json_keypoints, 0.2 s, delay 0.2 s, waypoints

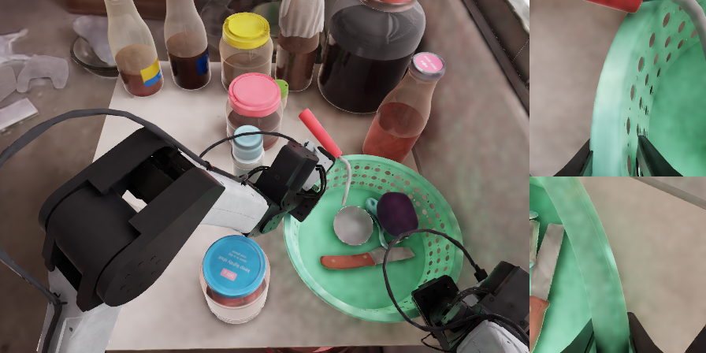R 161 -330 78, 47 -15 -87, -81 -47 -35, 16. L 391 -126 91, 60 -44 -67, -66 -75 -10, 25. Camera -1 -13 718, 55 -4 -83, -2 -100 4
{"right": {"points": [104.6, -312.0, 182.8, 175.6, -321.4, 84.8, 146.1, -338.6, 71.8]}, "left": {"points": [319.3, -73.0, 171.4, 376.3, -142.5, 88.8, 406.0, -109.0, 93.3]}}

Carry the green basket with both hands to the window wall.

{"right": {"points": [109.0, -310.0, 177.8, 172.9, -317.2, 76.0, 157.1, -327.0, 68.7]}, "left": {"points": [329.5, -67.4, 154.9, 389.1, -119.5, 64.2, 401.8, -104.2, 65.9]}}
